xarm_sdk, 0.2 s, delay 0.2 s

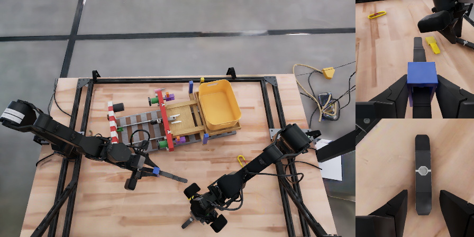R -258 -72 16, -31 38 -87, 78 63 0, 31. L -108 88 109, -22 -84 -50, -97 25 -1, 25. Camera -315 -10 1017, 43 1 -90, -1 -100 -1
right.set_servo_cartesian([-257.7, -71.9, 16.2, -179.7, -29.7, 128.8])
right.set_gripper_position(331)
left.set_servo_cartesian([-107.8, 87.9, 109.0, -179.2, -60.0, -105.4])
left.set_gripper_position(264)

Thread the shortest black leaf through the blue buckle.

right.set_servo_cartesian([-257.9, -71.5, 16.4, -179.7, -29.9, 128.7])
right.set_gripper_position(0)
left.set_servo_cartesian([-108.0, 87.9, 109.1, -179.2, -60.0, -105.4])
left.set_gripper_position(0)
